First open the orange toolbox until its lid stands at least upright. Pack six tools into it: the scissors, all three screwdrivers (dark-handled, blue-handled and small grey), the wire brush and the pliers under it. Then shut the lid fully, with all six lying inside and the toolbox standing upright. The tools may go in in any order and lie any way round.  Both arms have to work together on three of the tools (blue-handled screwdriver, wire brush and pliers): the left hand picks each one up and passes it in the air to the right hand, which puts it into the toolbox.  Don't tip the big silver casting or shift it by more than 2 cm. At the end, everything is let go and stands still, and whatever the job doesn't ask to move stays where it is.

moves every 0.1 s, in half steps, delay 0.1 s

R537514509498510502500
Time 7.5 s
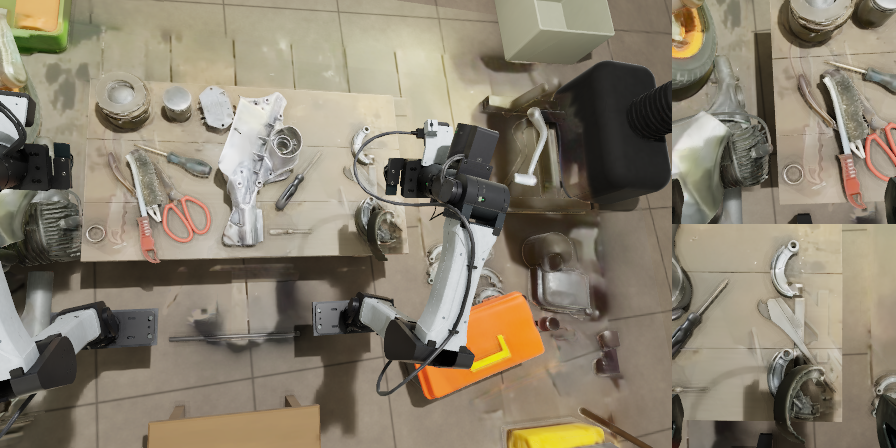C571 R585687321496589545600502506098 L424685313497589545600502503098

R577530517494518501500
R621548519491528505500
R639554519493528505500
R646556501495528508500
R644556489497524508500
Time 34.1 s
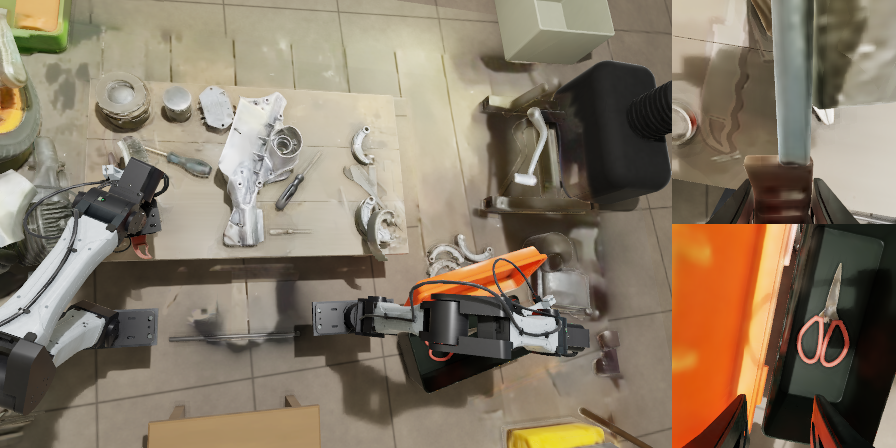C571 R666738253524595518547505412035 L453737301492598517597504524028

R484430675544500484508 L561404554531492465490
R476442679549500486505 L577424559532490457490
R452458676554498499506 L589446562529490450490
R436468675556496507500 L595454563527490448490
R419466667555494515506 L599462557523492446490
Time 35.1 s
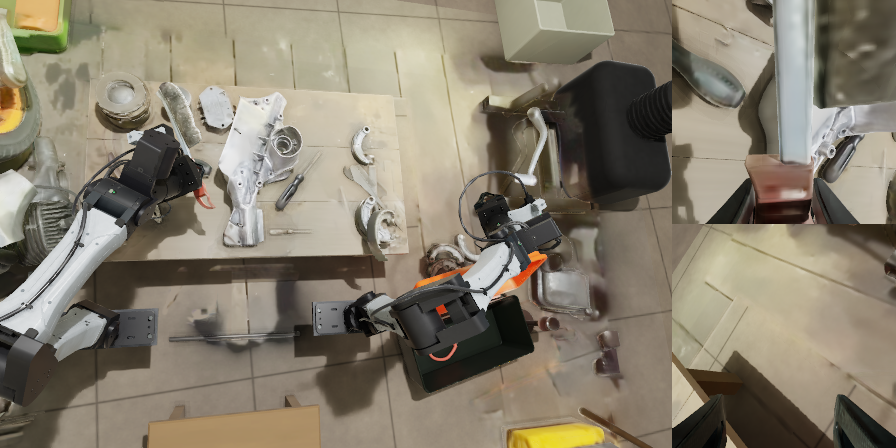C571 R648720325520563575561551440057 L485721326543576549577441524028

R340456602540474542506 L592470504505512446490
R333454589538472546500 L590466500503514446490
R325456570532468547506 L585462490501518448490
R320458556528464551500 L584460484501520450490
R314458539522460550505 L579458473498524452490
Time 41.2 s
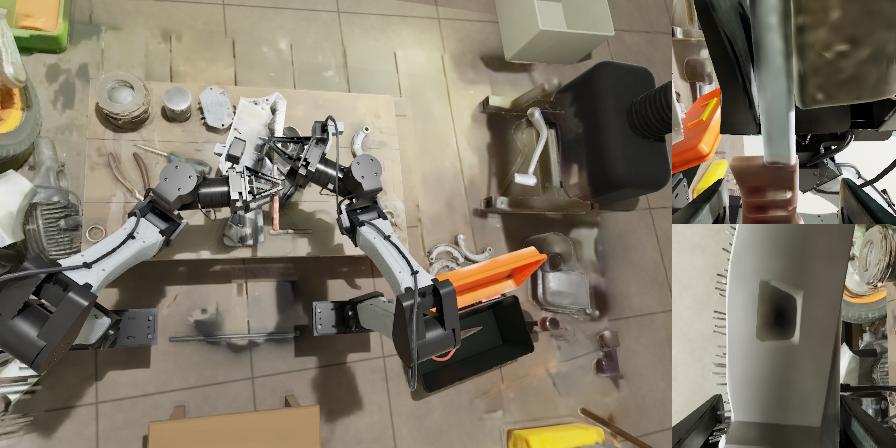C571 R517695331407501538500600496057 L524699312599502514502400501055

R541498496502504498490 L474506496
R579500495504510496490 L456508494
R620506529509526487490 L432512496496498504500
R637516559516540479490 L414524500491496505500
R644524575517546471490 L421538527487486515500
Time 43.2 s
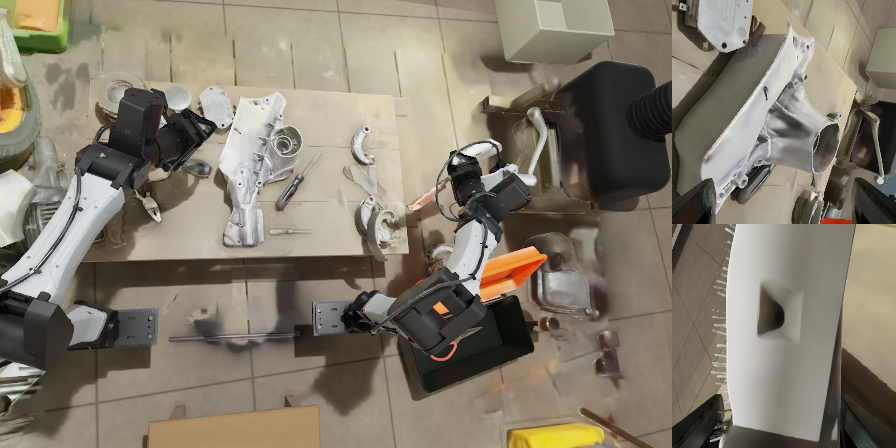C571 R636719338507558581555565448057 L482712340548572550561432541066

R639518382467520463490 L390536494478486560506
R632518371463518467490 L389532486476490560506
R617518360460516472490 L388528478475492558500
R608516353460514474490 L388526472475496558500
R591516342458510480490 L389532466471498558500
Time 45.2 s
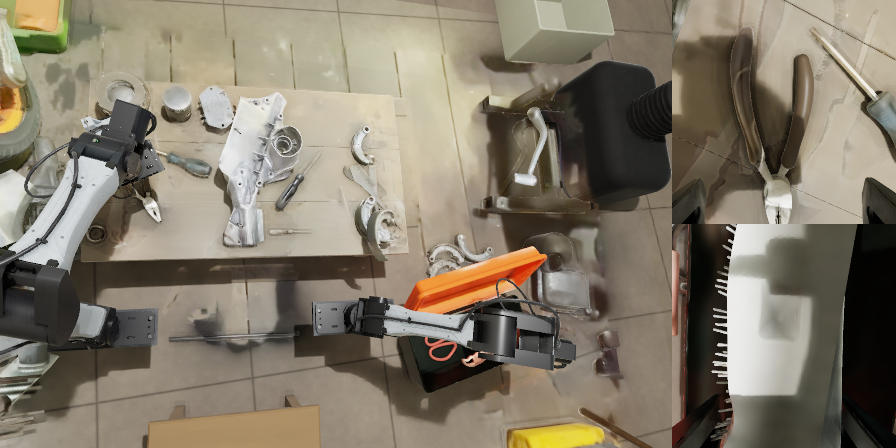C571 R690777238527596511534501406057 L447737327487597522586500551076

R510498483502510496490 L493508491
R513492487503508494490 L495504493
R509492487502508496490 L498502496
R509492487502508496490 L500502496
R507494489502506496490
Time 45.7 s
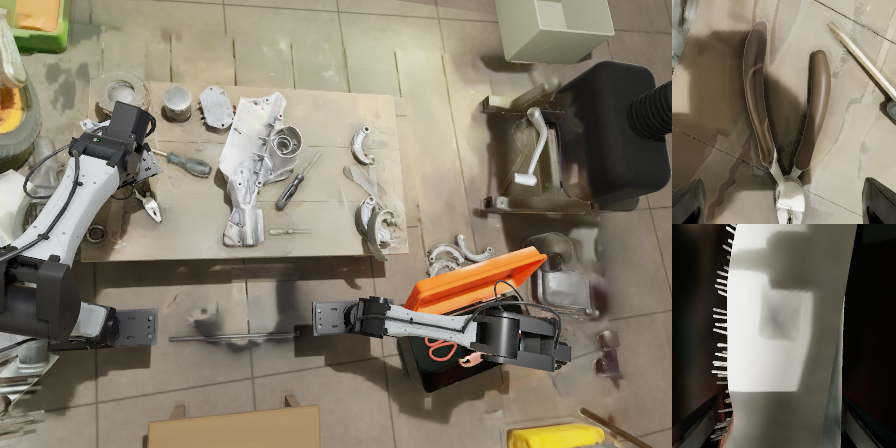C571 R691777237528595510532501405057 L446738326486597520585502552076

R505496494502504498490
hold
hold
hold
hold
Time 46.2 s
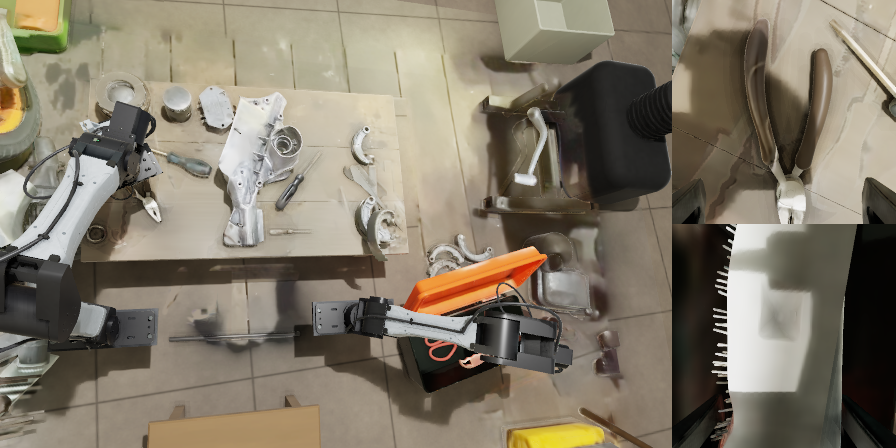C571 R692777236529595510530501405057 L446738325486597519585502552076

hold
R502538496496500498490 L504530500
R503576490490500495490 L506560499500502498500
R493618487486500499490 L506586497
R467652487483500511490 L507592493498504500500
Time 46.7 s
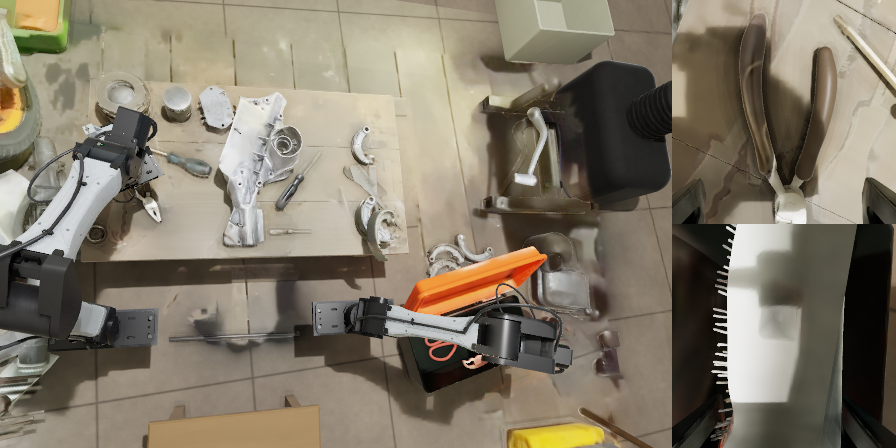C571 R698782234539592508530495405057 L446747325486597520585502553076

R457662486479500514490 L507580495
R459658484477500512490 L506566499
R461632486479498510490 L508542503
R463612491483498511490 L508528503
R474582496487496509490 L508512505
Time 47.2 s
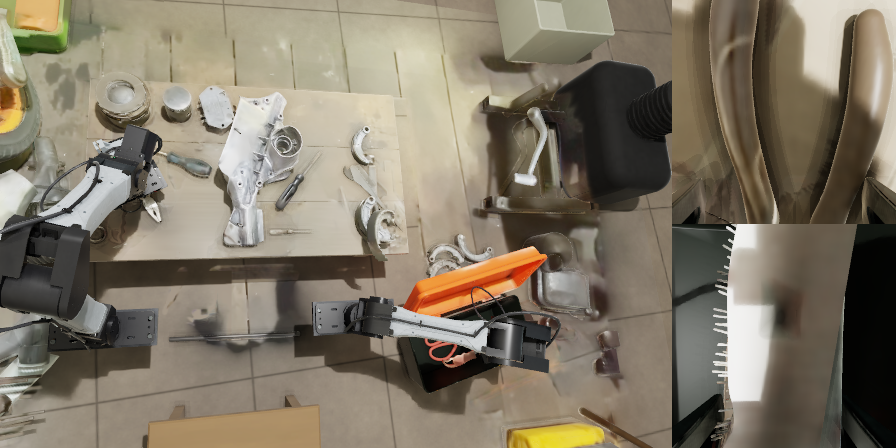C571 R695810231537593499528488405057 L446760324485597518585503553076

R486560499489496505490 L507504507
R494534501492496501516 L508504505
R496518502494496501516 L508504505
R492512503494496503514 L508504505
R488514505493496505500 L506504503
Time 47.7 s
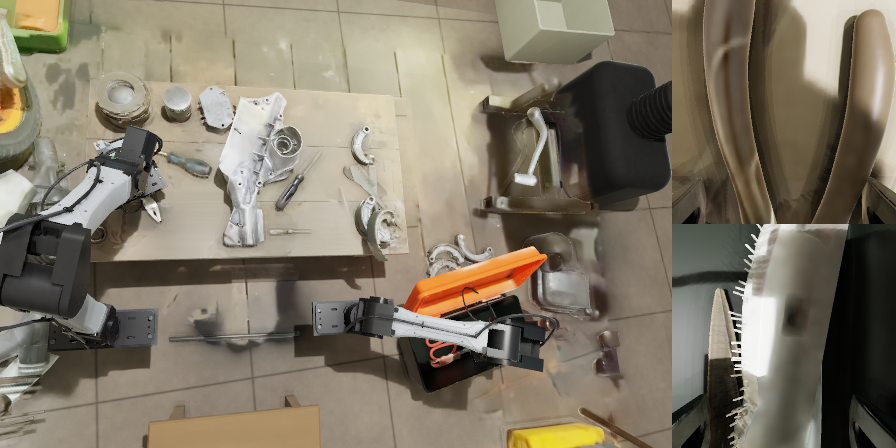C571 R694815230536593497528486405071 L446760324485597519585502553076

R488514503493496505500 L506504501
R488514503493496505500 L506504501
R488514503496496504500 L506504501
R490514503 L506504499
R489510505 L506504499
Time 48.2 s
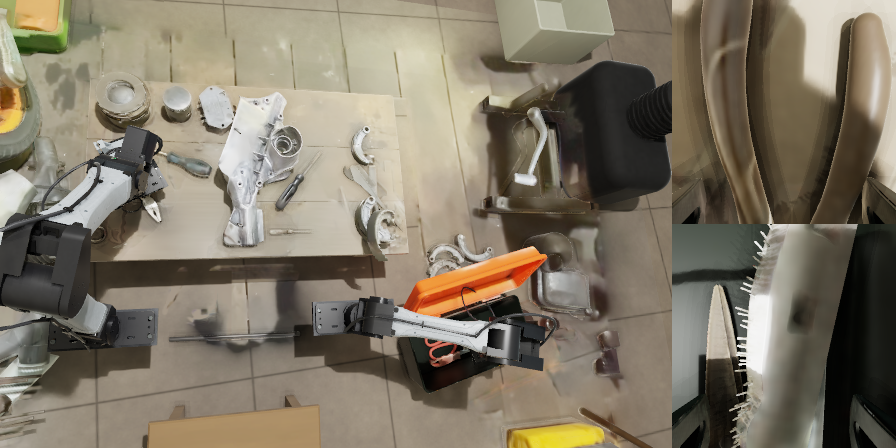C571 R694816230536593496529484406071 L446760325486597519585502553076

R492508503 L506504499
R496504504 L504504498
R496504504 L504504498
R494504503 L506504499
R496502502 L504504498
R496502502 L504504498
R496502502 L504504498
R494502501 L504504496
R496502502 L504504498
R494502501 L504504496
R496502502 L504504496
R496502500 L504504498
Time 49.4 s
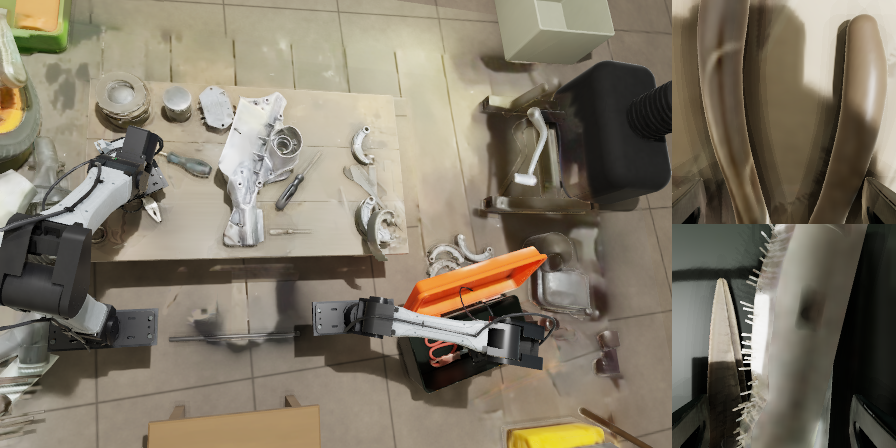C571 R693817230535594495530484406071 L446760325485597520585502552076

L504504496
L504504496
R500456500 L504502496498502498460
R500412500 L504502496498502498460
R508350499 L499502494498500500460
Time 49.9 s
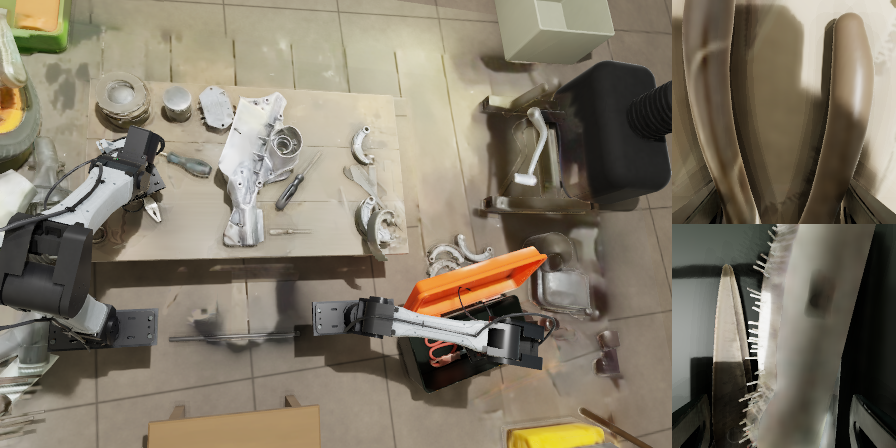C571 R688817231529596496531487406071 L447760325486597521586501552056

R543292492497502488500 L497500494498500500460
R550270499496498482500 L497500494498500500460
R537276507495496484500 L496500496498500500460
R506296527497492488500 L496480496
R488306539499488490500 L498458498
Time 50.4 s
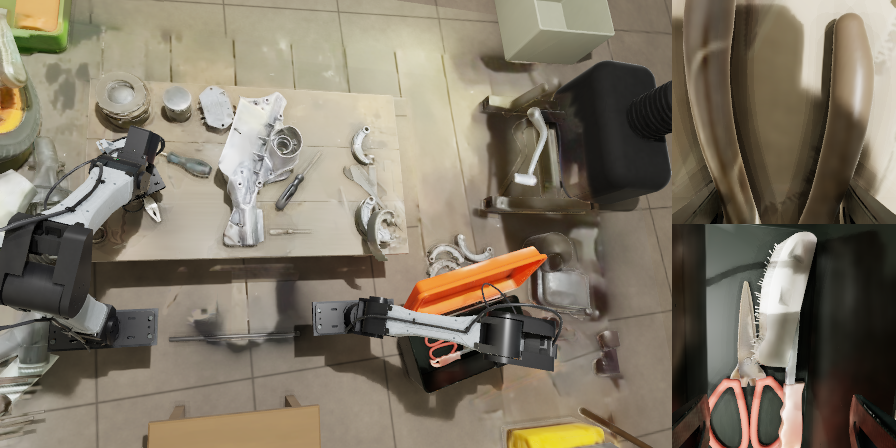C571 R690780233530595497532486406071 L447760325486597521586501552056

R472308548499486488500 L500428504
R461312553499484488500 L504400522508500499490
R451324570503482484500 L508368549518500496490
R446338585508482483500 L510342569529500495490
R444362613518484480500 L514330570533500493490
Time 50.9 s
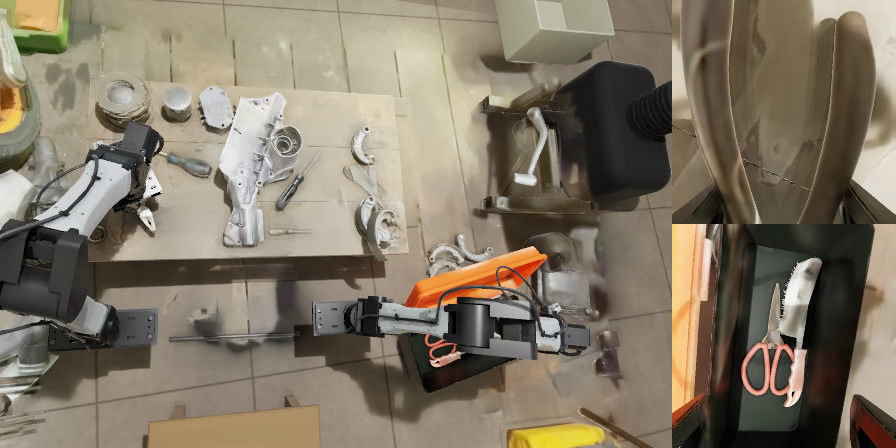C571 R681746245534594500542485410071 L447750320485599507586510550056

R444380635528486478500 L515332560533498493490
R442404653540488482500 L534350565538496481490
R441420661550490484500 L554364573545492470490
R437434667557492489500 L577390581550490458490
R436438669561494491500 L593408581551490452490
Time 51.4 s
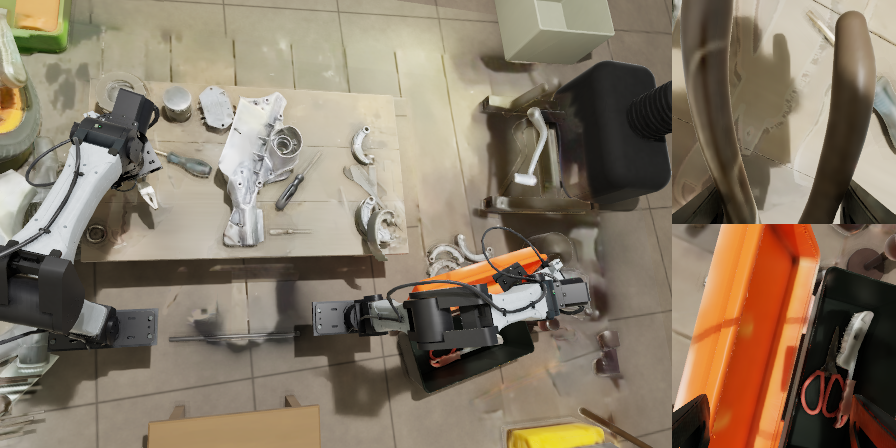C571 R670730276544587524552497414071 L452732329494598519585495552056

R425440668564492500500 L605420582549492446490
R415442663566490508500 L608426576545494442490
R400442654565486516496 L608430566540496439490
R386440644564484520500 L608440550532498439490
R372438631562480526500 L611438540528502438490
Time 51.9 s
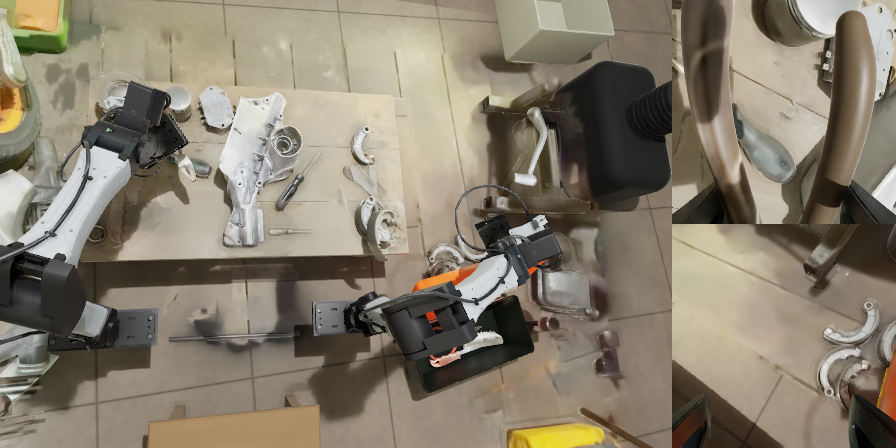C571 R654723309538572558560528426068 L471727344523587544576456547056

R360438622559478531500 L611434534526506438490
R348438605555474537500 L610430524522510438490
R337440592552470543500 L609428518520514438490
R329440573548466547500 L608426506518518439490
R324440560542462550500 L607424498516522439490
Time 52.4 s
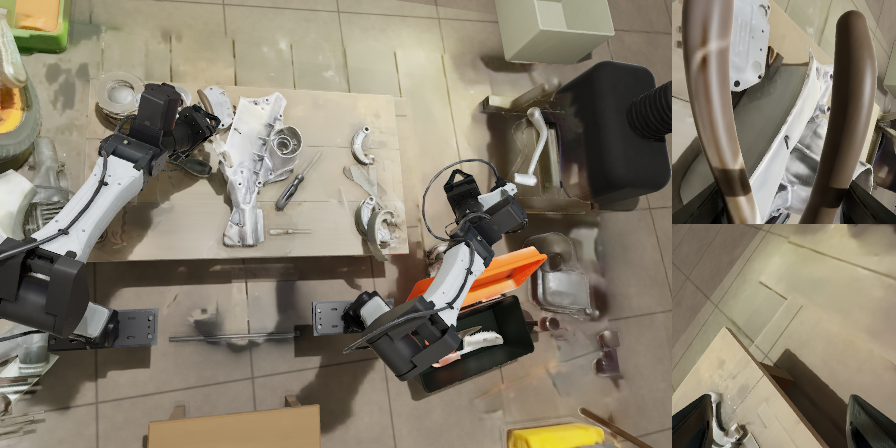C571 R625714333512552585564561454068 L491722350553565554557425534056

R318442540535458553495 L604418483513528441490
R315444523531454555495 L598414477513530441490
R311446501523452558500 L594412462513534443490
R311448485517448560500 L591410452511538445490
R315450463511444557500 L582412439509542449490
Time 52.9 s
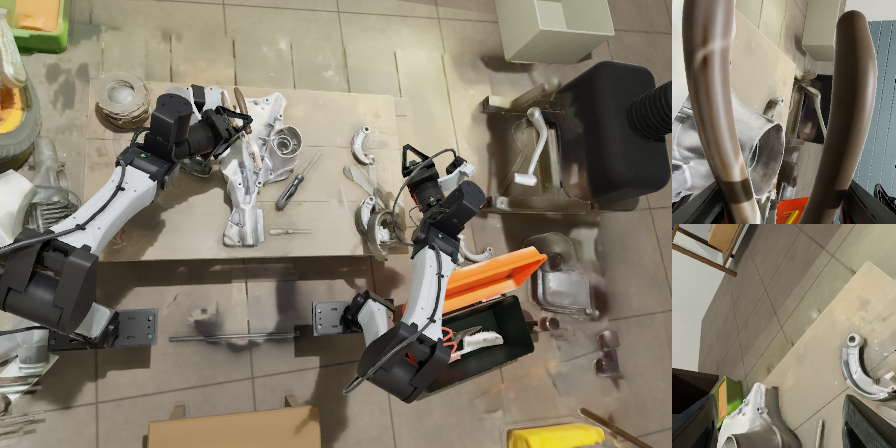C571 R588706340470531590549586487064 L508714348579537548533407518055

R318454447507442557500 L577412431509546451490
R324458426499438556500 L566414420508548455490
R329462412493434554500 L558418413508550459490
R343466393485430551495 L546428416507546467490
R352470378482428547495 L535436425507542472490
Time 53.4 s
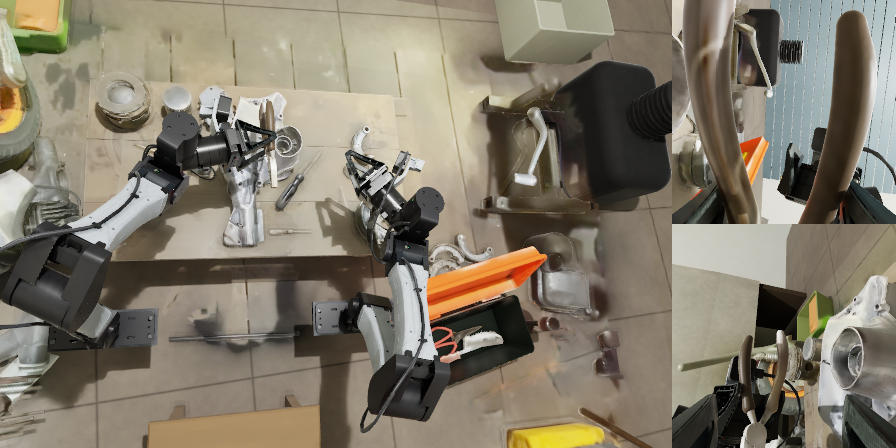C571 R552700328429511569520598505061 L521705335596511526510401506055

R377476374478432538500 L521446448506528480490
R399480378477438532500 L513454469505518488490
R441486418482460520500 L508456483505510490490
R474490453489478511500 L507454491509506491490
R494490479495492506500 L507454493509506493490
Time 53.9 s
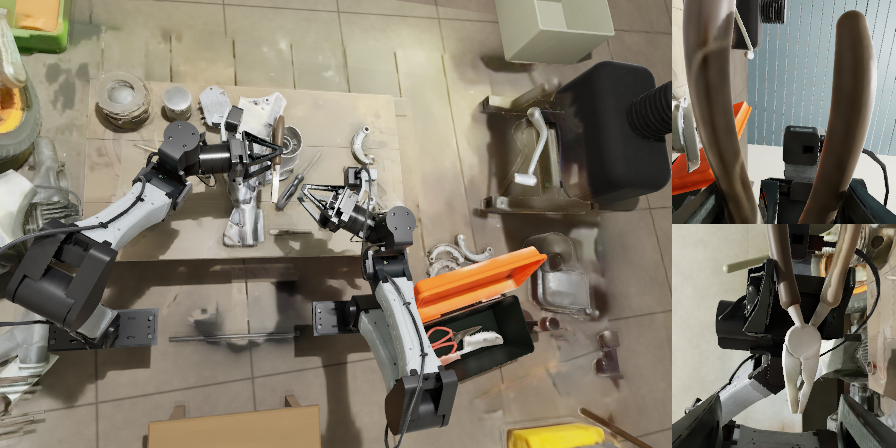C571 R533698310409502541501600498059 L523704330598507517506400507055

R497488486500494504500 L505454492511504493490
R497488488 L505456494511504493490
R497488488 L504456498511502493490
R499490492 L502460500509502495490
R499494494 L500464500509500495490
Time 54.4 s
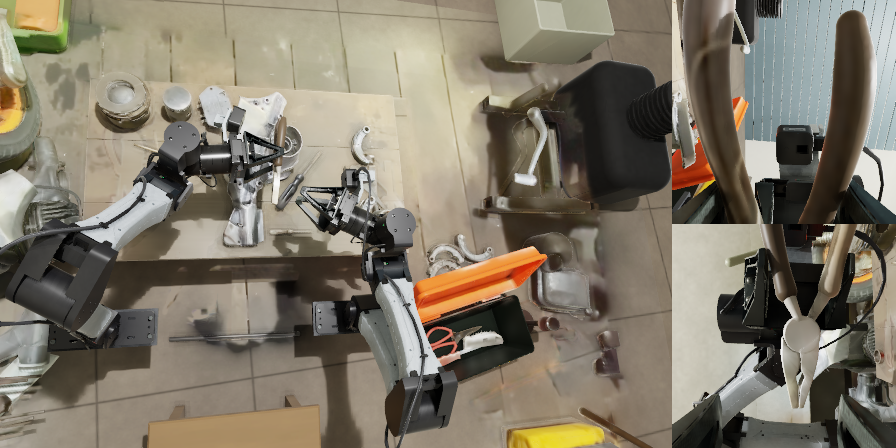C571 R533697308408501538499600496059 L524702329599505514504400506055

L500472500506500497490
L498482500
L500488500
L498496500
hold
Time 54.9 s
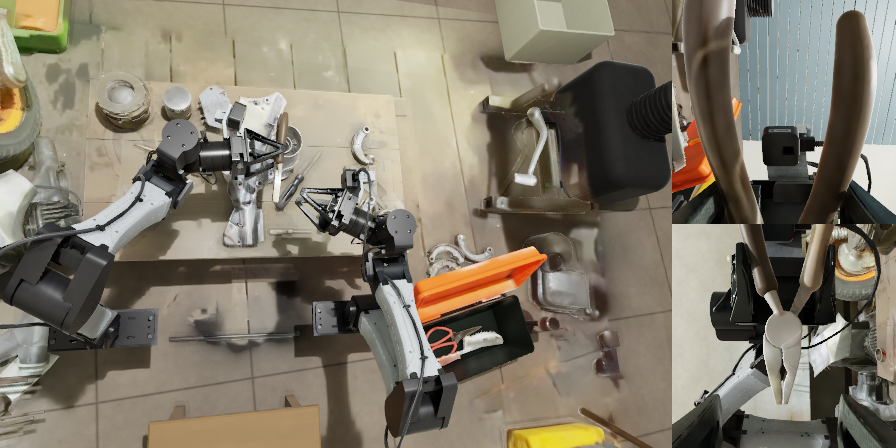C571 R533696308407500538499600496059 L524698329599503514502400503055

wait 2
R487500511
R472500520
R457502530
R452502542498508498500
R456492544502512500500
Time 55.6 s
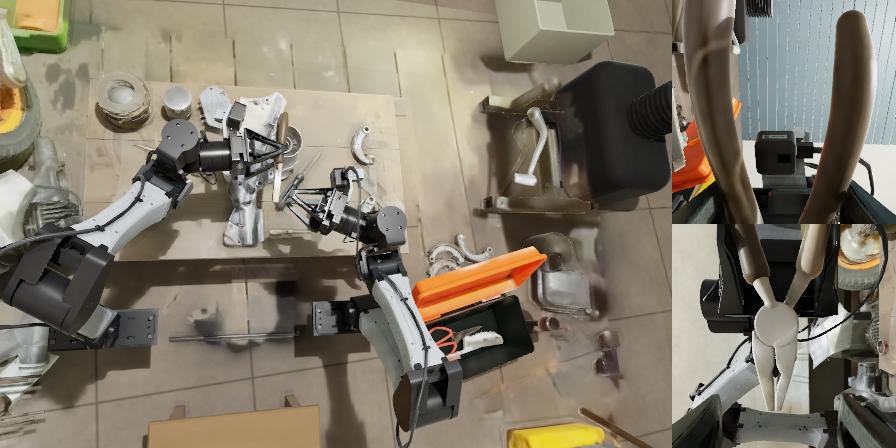C571 R527698307405501532499600495059 L524698329599503514502400503055

R464478545506514501500
R474472542508514501500
R480474538506512501500
R489474531508510501500
R495476528508510501500
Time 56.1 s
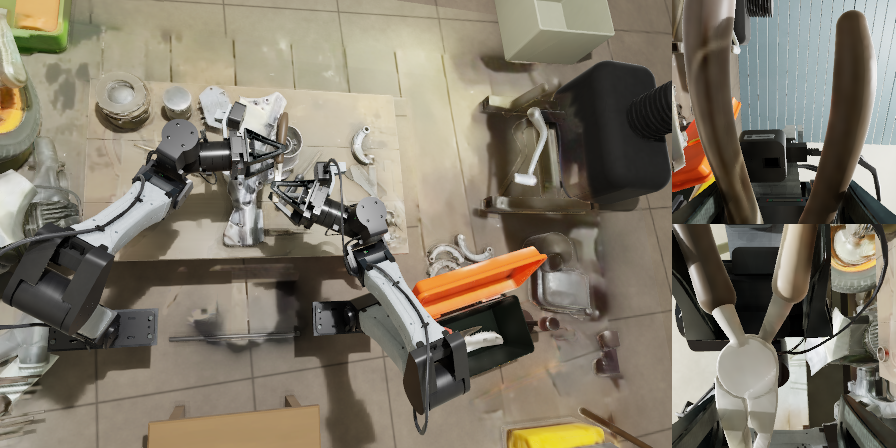C571 R519700311406503534501600493059 L524698329599503514503400503055

R500476522508508501500
R500476520508506501500
R500476520508506501500
R500476520508506501500
R501480516506504501500
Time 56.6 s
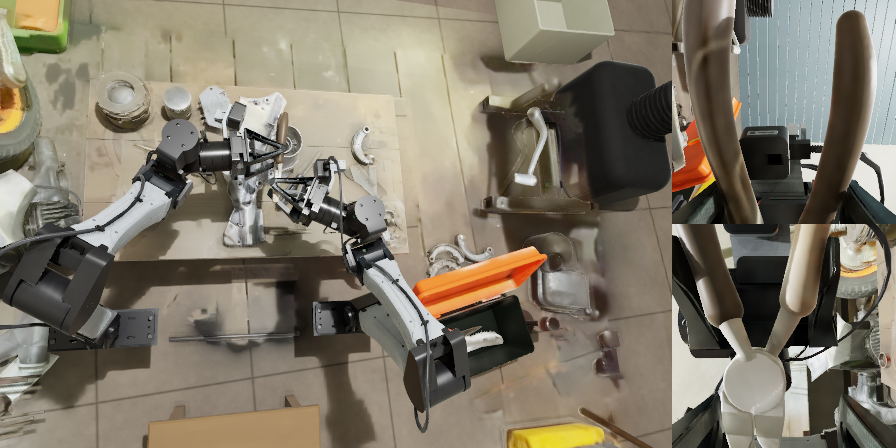C571 R519698313407502536500600495059 L524698329599503514503400503055

R501490510
R502496504
hold
hold
hold
R500498500500500500460
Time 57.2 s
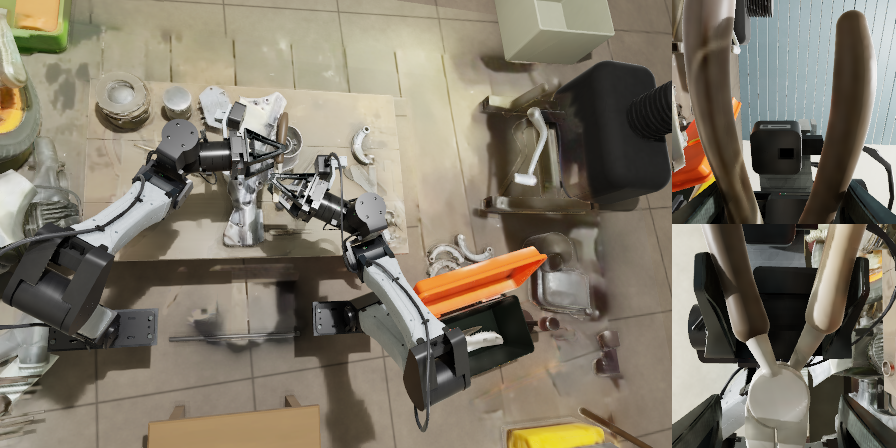C571 R519697314407501537500600497059 L524698329599503514503400503055

R500498500500500500460
R500498500500500500462
R500498500500500500475
R500498500500500500475
R500496500500500500475
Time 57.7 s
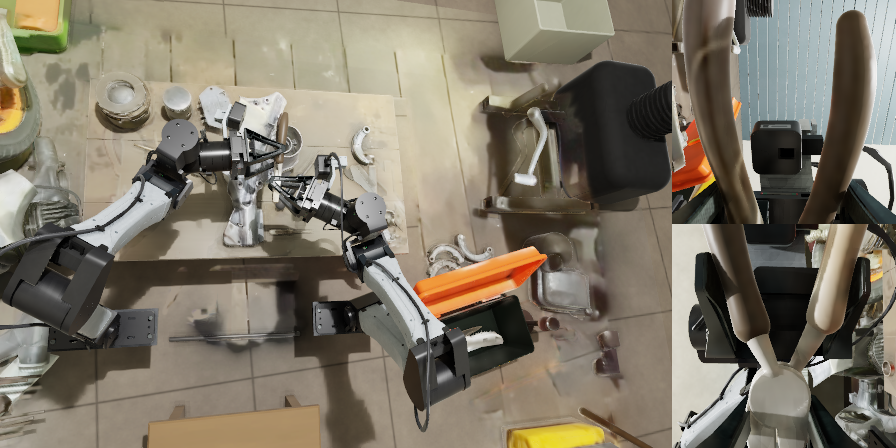C571 R519697314407501537500600497026 L524698329599503514503400503055

L500502500500500500528
L498500500500500500528
L496502500500500500523
R500492500 L496510500
R538494499504506500490 L480514498
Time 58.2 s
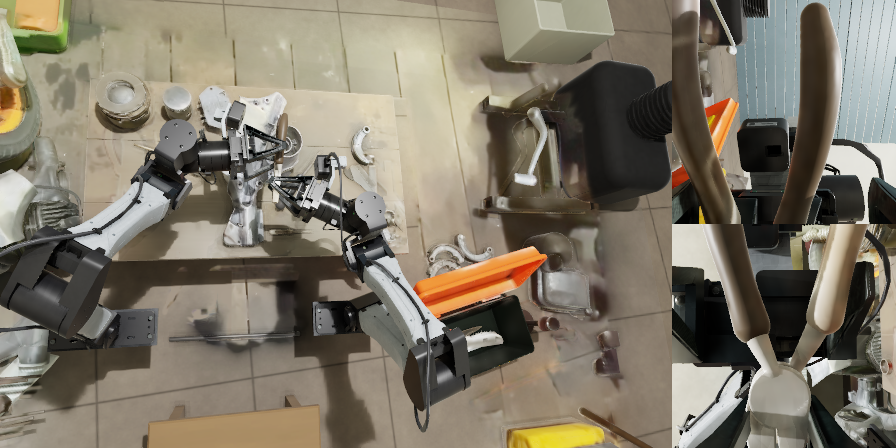C571 R519698314407503537501600495026 L523696328599502514502400502082

R577498497506510497490 L460514494
R610506530511528487490 L434518500494496503500
R619522557516540475490 L419528505488494505500
R624536573515546465490 L439542533475484510500
R633528580520550460490 L465550557463476515500
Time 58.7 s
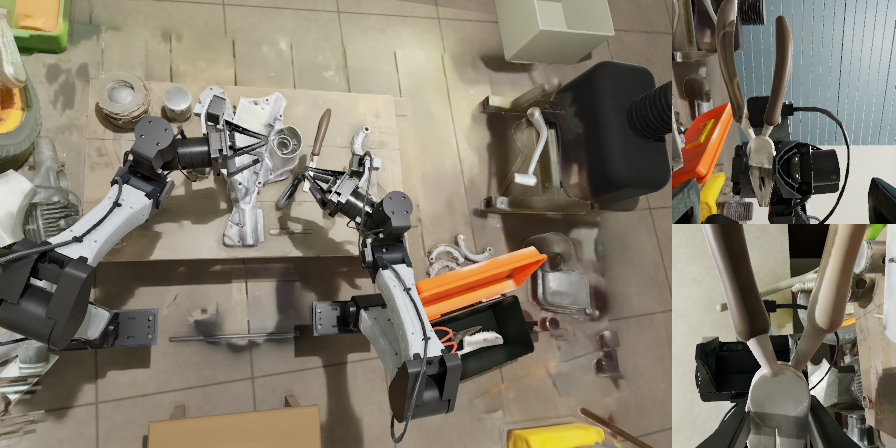C571 R540701324420511559508599493026 L512694330598503519502400503082

R646516577522552454490 L485554573458468518495
R654516570519552449490 L492540592464460521495
R664522553513550445490 L489548597464454523495
R667524539507548442490 L487562595463452527500
R671524520501544442490 L482574587461452531500
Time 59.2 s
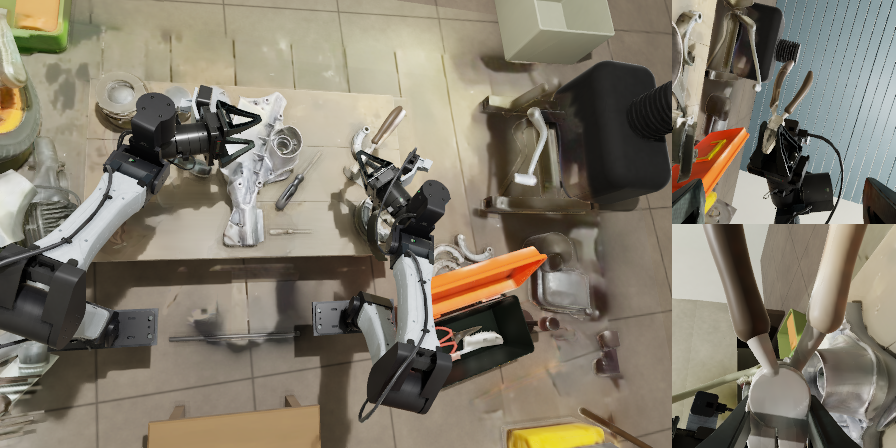C571 R569707336450526582530595488026 L510698340592520532511405528076

R670524505497542442490 L479576580463452533500
R670524485491538443490 L476574568465454535495
R667526471485536442490 L473576558465456537495
R663526453479532446490 L466576547466456541495
R658524438475528447490 L460576541468458543500
